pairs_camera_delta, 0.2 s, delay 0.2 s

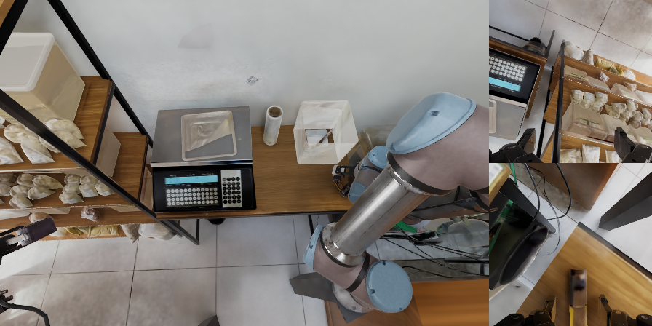R 424 115 1049, 0 43 90, -79 55 -26, 50. L -410 130 471, -20 -2 98, -92 34 -18, 87. Camera 1018, 0 -43 -90

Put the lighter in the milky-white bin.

R: position x=-1 y=+0 z=+0 rotation rx=+0.0 ry=+0.0 rz=-0.2 grip=-40 | L: grip=+1
